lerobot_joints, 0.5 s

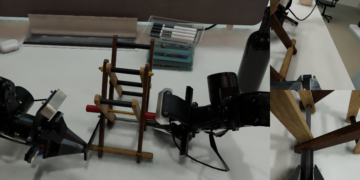R joints 11 131 86 -6 -47 -68, 487 -66 21, 25 81 -54, 94 -7 34, 16. L joints -6 129 83 -53 76 84, 366 97 73, -13 -97 -22, -96 7 28, 10. Camera -28 -56 625, 72 7 -69, 10 -100 0
{"right_j1.pos": 10.9, "right_j2.pos": 131.1, "right_j3.pos": 85.8, "right_j4.pos": -5.6, "right_j5.pos": -47.1, "right_j6.pos": -68.0, "right_grip.pos": 18, "left_j1.pos": -6.5, "left_j2.pos": 128.7, "left_j3.pos": 82.9, "left_j4.pos": -52.9, "left_j5.pos": 76.3, "left_j6.pos": 84.3, "left_grip.pos": 11}

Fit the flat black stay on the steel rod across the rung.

{"right_j1.pos": 10.9, "right_j2.pos": 131.1, "right_j3.pos": 85.8, "right_j4.pos": -5.7, "right_j5.pos": -47.1, "right_j6.pos": -68.0, "right_grip.pos": 0, "left_j1.pos": -8.0, "left_j2.pos": 127.4, "left_j3.pos": 80.6, "left_j4.pos": -45.7, "left_j5.pos": 76.6, "left_j6.pos": 77.6, "left_grip.pos": 0}
